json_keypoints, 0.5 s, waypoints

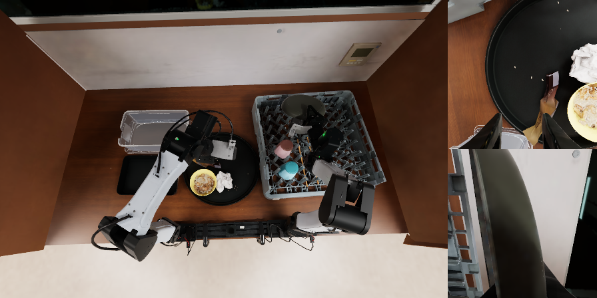R 456 -336 213, 100 5 -5, 5 1 100, 17. L 286 53 237, 26 -33 -91, -94 14 -32, 31. Camera 35 25 895, 36 0 -93, -4 -100 -1
{"right": {"points": [336.7, -341.4, 219.0, 455.5, -336.0, 194.4, 457.3, -335.5, 231.8]}, "left": {"points": [255.1, 91.9, 346.3, 262.3, 56.1, 229.1, 310.1, 49.0, 245.3]}}

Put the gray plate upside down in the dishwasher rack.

{"right": {"points": [334.6, -342.1, 210.1, 453.6, -338.2, 192.4, 454.9, -338.3, 212.4]}, "left": {"points": [255.7, 91.4, 346.7, 261.7, 56.2, 229.2, 310.7, 48.9, 245.5]}}
